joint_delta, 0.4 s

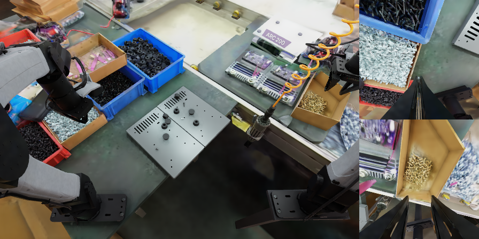R joints -25 113 99 -77 0 -2, 335 -463 128, -2 1 -100, -38 -92 -1, 44. L joints 11 85 61 -65 0 36, 242 355 102, 1 0 -100, -42 -91 -1, 5. Camera -91 62 614, 54 -1 -84, -2 -100 0

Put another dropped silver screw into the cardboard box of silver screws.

R501503504498500501501 L569562542509499596495
